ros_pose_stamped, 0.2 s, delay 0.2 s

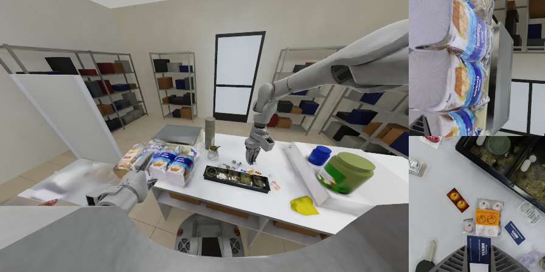R 277 -254 59, -1 -1 -100, -34 94 0, 20. L 121 251 187, 93 -1 -36, 36 1 93, 119. Base. Camera -227 25 568, 84 0 -54, 0 -100 -1
right_pose: {position: {x: 0.2773, y: -0.2539, z: 0.0586}, orientation: {x: 0.171, y: -0.985, z: 0.002, w: 0.007}}
right_gripper: {position: 0.0200}
left_pose: {position: {x: 0.1212, y: 0.2509, z: 0.1872}, orientation: {x: 0.582, y: 0.583, z: 0.394, w: 0.408}}
left_gripper: {position: 0.1192}
base: {forward: 0.0000, left: 0.0000, turn_left: 0.000}

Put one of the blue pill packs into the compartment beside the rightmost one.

right_pose: {position: {x: 0.2257, y: -0.2307, z: 0.0629}, orientation: {x: 0.289, y: -0.957, z: 0.002, w: 0.006}}
right_gripper: {position: 0.0167}
